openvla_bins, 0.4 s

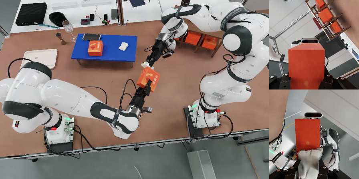R 85 -145 928, -48 83 -28, 47 -3 -88, 37. L 76 -43 922, 43 -84 32, -47 9 88, 50. Camera 1136, -2 -43 -90

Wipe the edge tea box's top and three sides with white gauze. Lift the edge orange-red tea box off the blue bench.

169 156 148 132 127 121 0 128 129 128 129 128 127 28
